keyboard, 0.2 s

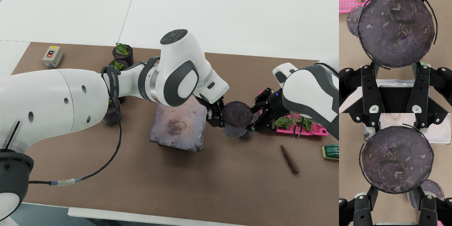R 250 656 402, -44 89 12, 20 -3 98, 56. L 168 673 421, 47 88 -11, -20 -2 -98, 56. Camera 864, -1 84 55, 100 1 0

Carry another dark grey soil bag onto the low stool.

R> a19 w9 L> a19 w9
